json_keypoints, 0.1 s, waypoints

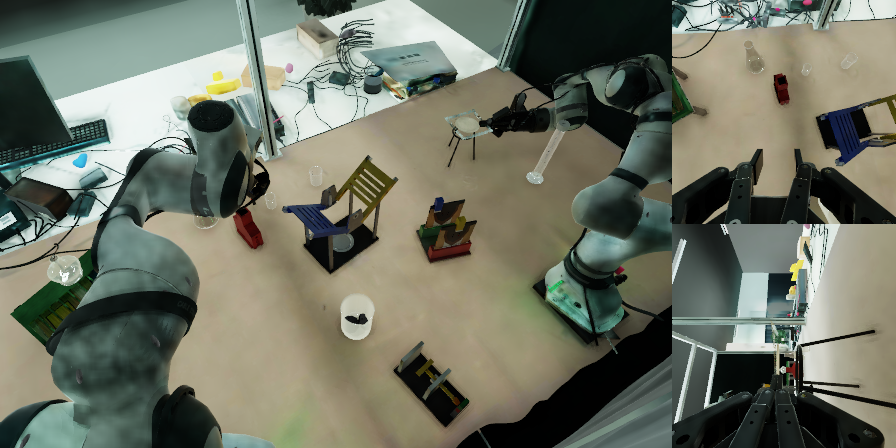R 598 -669 156, 44 90 -1, 1 -1 -100, 0. L 457 264 410, 28 -9 -96, -9 -99 7, 40. Camera -189 381 1154, 52 -29 -80, -49 -87 0
{"right": {"points": [545.2, -777.2, 156.5, 597.8, -669.3, 166.0, 597.9, -669.5, 145.7]}, "left": {"points": [423.9, 274.8, 524.5, 454.4, 233.9, 411.8, 460.1, 293.8, 407.7]}}

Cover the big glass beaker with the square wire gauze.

{"right": {"points": [553.9, -765.4, 214.9, 602.5, -655.4, 208.7, 602.5, -658.4, 188.7]}, "left": {"points": [423.7, 275.0, 524.4, 454.4, 234.0, 411.8, 460.0, 293.6, 407.7]}}
